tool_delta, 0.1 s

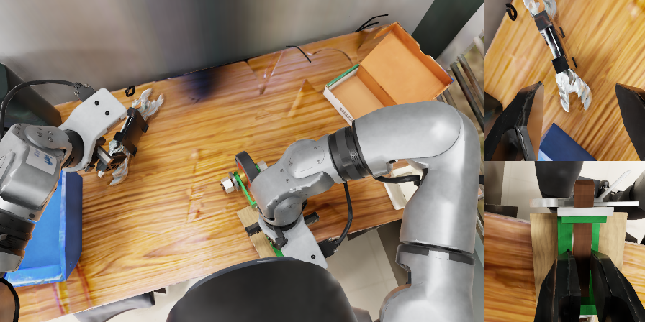R 68 651 77, 13 96 -24, -89 0 -46, 12. L -209 584 220, 21 89 40, 72 13 -68, 55. Camera 698, 0 95 31, 100 0 0

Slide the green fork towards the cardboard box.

R500488499502499494488 L498505498500501507501
